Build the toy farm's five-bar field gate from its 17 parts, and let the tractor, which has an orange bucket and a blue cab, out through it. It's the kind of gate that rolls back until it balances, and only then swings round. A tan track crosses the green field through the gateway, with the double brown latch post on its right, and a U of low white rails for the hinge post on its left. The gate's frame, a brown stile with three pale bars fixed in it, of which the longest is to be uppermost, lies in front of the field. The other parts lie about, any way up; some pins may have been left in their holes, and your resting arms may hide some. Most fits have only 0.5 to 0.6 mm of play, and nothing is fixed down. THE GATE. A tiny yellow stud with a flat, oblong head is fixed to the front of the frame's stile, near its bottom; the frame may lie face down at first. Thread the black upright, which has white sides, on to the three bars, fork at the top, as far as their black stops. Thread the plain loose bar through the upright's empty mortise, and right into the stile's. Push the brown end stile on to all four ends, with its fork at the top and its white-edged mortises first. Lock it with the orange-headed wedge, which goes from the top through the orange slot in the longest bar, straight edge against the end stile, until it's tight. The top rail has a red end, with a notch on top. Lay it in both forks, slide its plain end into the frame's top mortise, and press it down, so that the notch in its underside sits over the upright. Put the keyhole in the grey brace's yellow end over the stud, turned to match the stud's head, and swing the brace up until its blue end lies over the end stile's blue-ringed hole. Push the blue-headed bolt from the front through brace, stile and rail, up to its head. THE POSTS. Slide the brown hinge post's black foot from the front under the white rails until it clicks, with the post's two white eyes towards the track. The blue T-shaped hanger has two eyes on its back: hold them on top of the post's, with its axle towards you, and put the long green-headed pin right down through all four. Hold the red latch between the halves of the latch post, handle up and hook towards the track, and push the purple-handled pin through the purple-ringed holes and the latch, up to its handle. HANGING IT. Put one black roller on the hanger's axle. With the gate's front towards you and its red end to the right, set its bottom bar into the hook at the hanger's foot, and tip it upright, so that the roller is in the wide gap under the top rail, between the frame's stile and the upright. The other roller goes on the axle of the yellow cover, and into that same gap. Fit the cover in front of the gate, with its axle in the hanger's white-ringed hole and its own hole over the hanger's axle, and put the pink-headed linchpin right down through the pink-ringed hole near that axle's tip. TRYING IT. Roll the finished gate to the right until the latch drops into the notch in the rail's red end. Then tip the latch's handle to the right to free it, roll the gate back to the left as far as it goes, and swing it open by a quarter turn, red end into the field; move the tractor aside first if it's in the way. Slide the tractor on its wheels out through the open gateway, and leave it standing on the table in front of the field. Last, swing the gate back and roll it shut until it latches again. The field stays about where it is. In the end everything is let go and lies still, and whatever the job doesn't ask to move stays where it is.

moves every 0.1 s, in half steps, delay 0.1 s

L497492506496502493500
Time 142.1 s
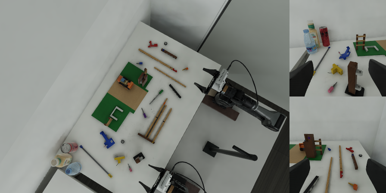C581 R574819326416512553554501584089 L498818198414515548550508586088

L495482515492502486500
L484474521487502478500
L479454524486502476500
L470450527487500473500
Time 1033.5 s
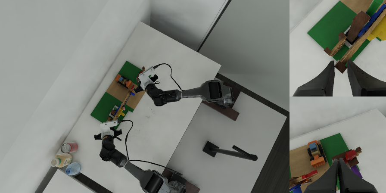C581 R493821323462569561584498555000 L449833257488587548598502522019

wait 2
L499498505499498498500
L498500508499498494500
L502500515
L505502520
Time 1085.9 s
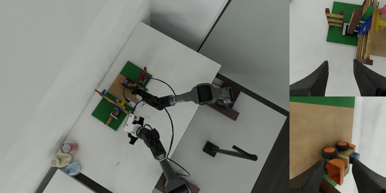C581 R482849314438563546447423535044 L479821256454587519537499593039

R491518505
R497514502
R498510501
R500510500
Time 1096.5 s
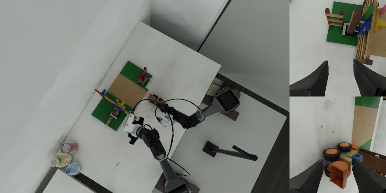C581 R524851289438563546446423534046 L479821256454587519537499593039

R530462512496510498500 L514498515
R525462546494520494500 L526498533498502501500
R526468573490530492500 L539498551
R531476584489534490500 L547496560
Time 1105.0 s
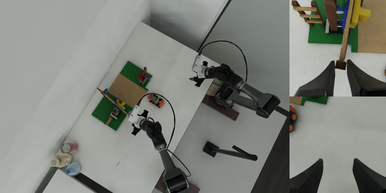C581 R567827329456588519537498593046 L482832267456587524549501587018

L468502461502520499500
L462502460502518499500
L463502464503514498500
L464502470503512498500
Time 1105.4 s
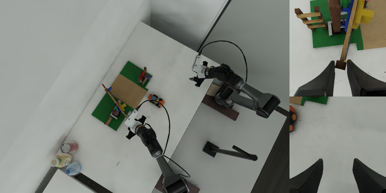C581 R567827329456588519537498593046 L478832262460587529562502578018

L468502477505508497500
L476502484505502497508
L478502487507498496500
L478502490507498496500
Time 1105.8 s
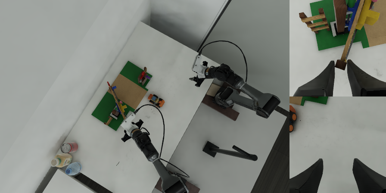C581 R567827329456588519537498593046 L474832259463587532569503572019

L478502490508500498500
L479502492508500498500
L480502493508498498500
L481500495510498497500
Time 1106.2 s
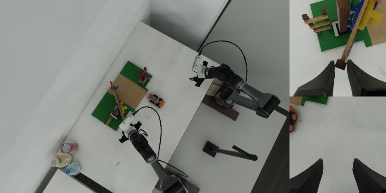C581 R567827329456588519537498593046 L472832257465588533572503569019

L483500498510494497500
L486500499510492497500
L489500502510490497500
L489500502510490497500
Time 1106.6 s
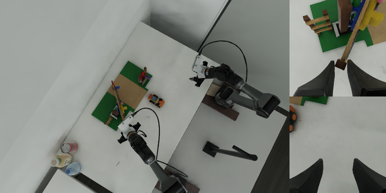C581 R567827329456588519537498593046 L471832256466588534574503567019

L489502502508490498500
L489502502508490498500
L492500502508492498500
L494500501506494499500
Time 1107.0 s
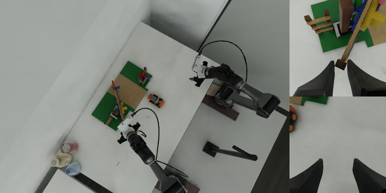C581 R567827329456588519537498593046 L471832256466588534573502568019

L495500503503496498500
L498500504
L500500504
L500498504
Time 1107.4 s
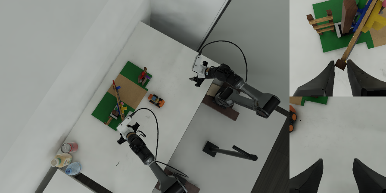C581 R567827329456588519537498593046 L470833256466587535571500570019

L500498504
L500498504
L500498504
hold
hold
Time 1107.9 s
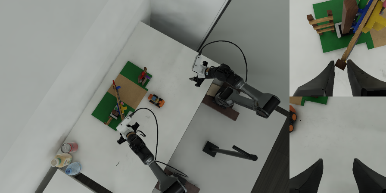C581 R567827329456588519537498593046 L470833256466587535571500571019

hold
hold
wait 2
L494498497500504500500
L483496494500506500500
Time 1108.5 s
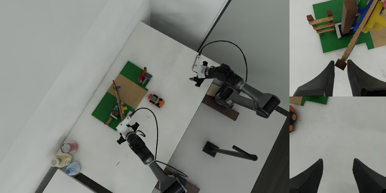C581 R567827329456588519537498593046 L470833256466587535571500570019

L470496492500512500500
L462494490501516502500
L453494491503518501500
L448494491503520501500
